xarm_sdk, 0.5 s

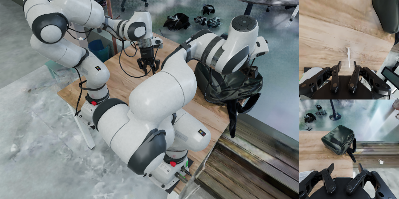R 350 -334 395, 48 -3 -88, -1 -100 3, 89. L 267 107 195, -13 -26 -96, 26 -94 22, 50. Camera -417 -476 1004, 50 43 -76, 65 -76 -1
right.set_servo_cartesian([350.1, -333.9, 394.9, 178.3, -28.9, 0.1])
right.set_gripper_position(845)
left.set_servo_cartesian([267.0, 106.8, 194.8, 167.0, 10.8, 13.2])
left.set_gripper_position(471)

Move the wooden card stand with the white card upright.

left.set_servo_cartesian([265.1, 91.6, 174.7, 165.6, 14.2, 14.2])
left.set_gripper_position(473)
